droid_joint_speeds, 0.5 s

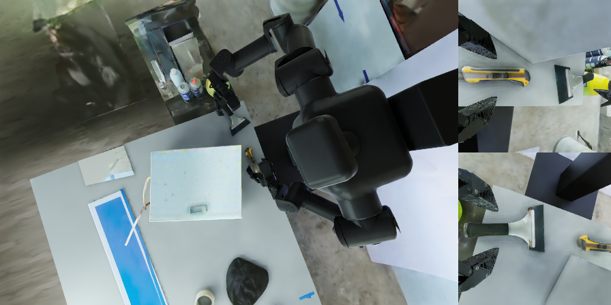R joints 27 -41 -3 -92 37 -24 67, 180 -344 52, -9 33 -94, 96 28 1, 68. L joints 20 22 -41 -107 -33 26 -39, 145 -42 34, 8 -61 -79, -99 -13 0, 69. Camera 298 -33 1345, -3 -8 -100, -94 35 0

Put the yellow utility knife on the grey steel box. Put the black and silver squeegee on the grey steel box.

[-0.04, 0.03, 0.05, 0.06, 0.04, -0.01, -0.04, 0.28, -0.04, -0.05, -0.02, 0.09, 0.00, -0.03, 0.03, 0.27]
